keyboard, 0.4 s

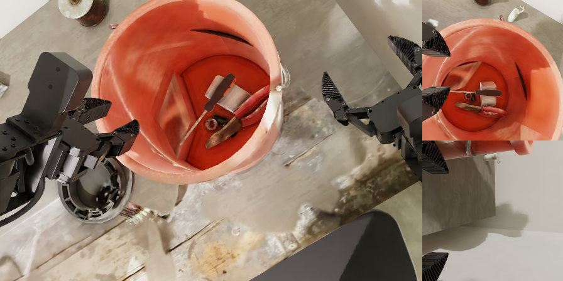R 51 707 219, -44 27 86, 89 -1 46, 105. L -299 567 103, 10 92 38, 81 15 -57, 43. Camera 855, -26 96 11, 97 26 0

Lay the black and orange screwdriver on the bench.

L> d29 f33 w22 k4 e2 x1
